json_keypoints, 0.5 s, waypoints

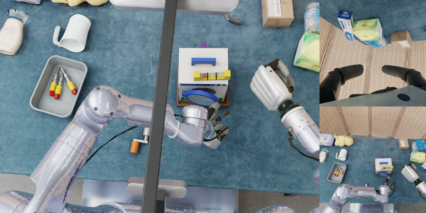R 425 -292 251, 65 -52 -56, 53 83 -16, 30, tips 2 100 114, -10 127 139, -17 88 82, -34 80 76, -54 84 76. L 362 -142 105, 91 -30 -27, -28 3 -96, 30, tips -9 99 123, 7 124 147, 12 80 78, 30 77 73, 48 81 67. Camera 2 -10 1221, 30 3 -95, 9 -100 0
{"right": {"points": [347.2, -229.7, 317.8, 411.9, -312.8, 255.1, 438.3, -271.3, 247.2], "thumb": [2.2, 99.7, 113.6], "index": [-9.6, 127.1, 138.9], "middle": [-16.5, 87.8, 82.0], "ring": [-33.8, 79.6, 75.5], "little": [-53.7, 84.2, 75.6]}, "left": {"points": [251.9, -106.3, 137.5, 354.6, -141.4, 80.5, 368.5, -143.1, 128.9], "thumb": [-9.2, 98.5, 122.7], "index": [7.3, 124.2, 146.8], "middle": [12.3, 80.3, 77.7], "ring": [30.5, 76.8, 72.7], "little": [47.7, 81.3, 66.7]}}

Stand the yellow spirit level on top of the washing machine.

{"right": {"points": [347.1, -229.8, 317.6, 412.2, -312.3, 254.9, 437.8, -272.0, 247.2], "thumb": [2.3, 100.0, 113.0], "index": [-9.6, 126.4, 138.7]}, "left": {"points": [262.0, -129.4, 138.8, 372.4, -148.4, 94.7, 378.3, -148.2, 113.8], "index": [7.3, 123.5, 146.6], "middle": [12.3, 80.4, 77.6], "little": [47.7, 81.3, 66.6]}}
